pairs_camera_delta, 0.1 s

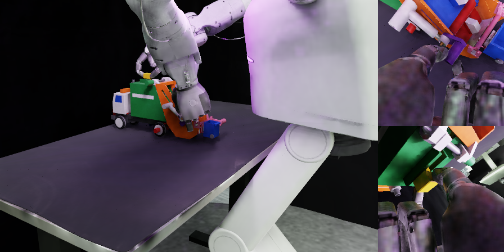R -139 -172 1187, -26 95 -20, 85 13 -51, 23, tips -39 -79 198, -35 -110 197, -18 -75 99, 1 -78 91, 19 -87 80. L -10 -20 1056, -5 26 97, 61 77 -17, 13, tips -40 85 193, -39 106 194, -17 75 101, 3 76 93, 21 82 84. Camera 338, 0 -97 -26

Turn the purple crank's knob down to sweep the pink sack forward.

R: position x=+0 y=+0 z=+0 grip=-23 thumb thumb_x=+0 thumb_y=+0 thumb_z=+0 index index_x=+0 index_y=+0 index_z=+0 | L: position x=+2 y=+4 z=-1 rotation rx=-1.0 ry=+0.3 rz=-1.1 grip=-13 index index_x=+0 index_y=+0 index_z=+0
